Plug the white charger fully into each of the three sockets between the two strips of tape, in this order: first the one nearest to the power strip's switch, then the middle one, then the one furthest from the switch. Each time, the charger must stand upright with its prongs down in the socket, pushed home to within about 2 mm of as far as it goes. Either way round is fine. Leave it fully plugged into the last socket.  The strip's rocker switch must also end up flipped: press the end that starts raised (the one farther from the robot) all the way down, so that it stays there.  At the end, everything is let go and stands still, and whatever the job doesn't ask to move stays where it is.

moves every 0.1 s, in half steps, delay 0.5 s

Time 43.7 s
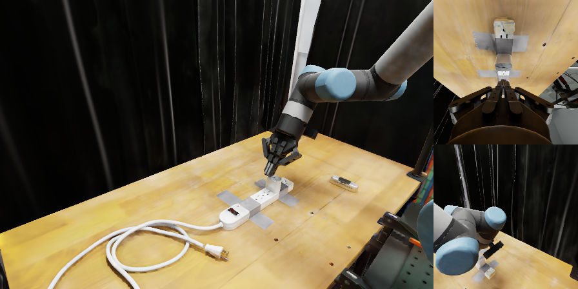C527 R539606417461585464567500426001

R497496499
hold
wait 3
R483508490502500495499
R440530464507500486499
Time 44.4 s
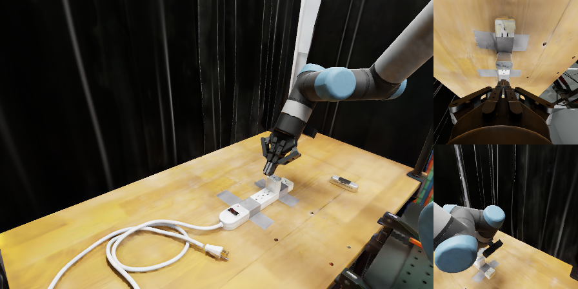C527 R539605417461585465567500426001

R391554426513498479499
R364566396518500480499
R372560389519500483499
R410542414514502488499
R460522456506500493499
R493510488
R504506498
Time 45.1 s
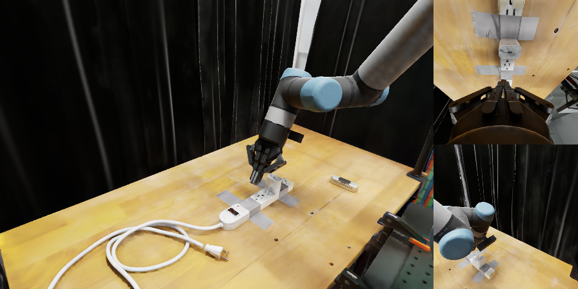C527 R523612407470591471568499427001

R504506498
R504506498
R502504499
hold
